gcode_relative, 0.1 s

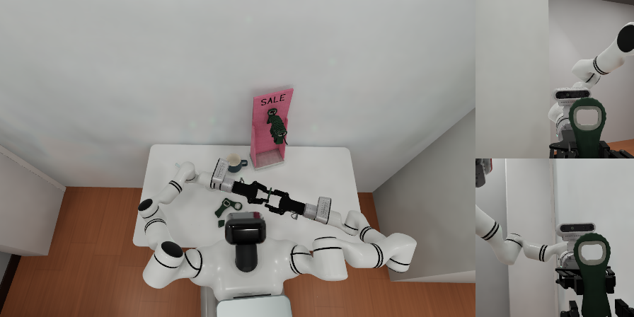R 243 -106 364, 33 94 3, 94 -33 -1, 50. L 246 -91 393, -33 -94 0, -94 33 0, 29. Camera -107 21 1411, 46 0 -89, -3 -100 -1

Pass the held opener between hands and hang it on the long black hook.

T1 G91 G1 X0.0 Y0.0 Z0.0 A0.1 B-0.1 C-0.2 S10.8
T2 G91 G1 X0.0 Y0.0 Z0.0 A0.0 B0.0 C0.0 S0.0
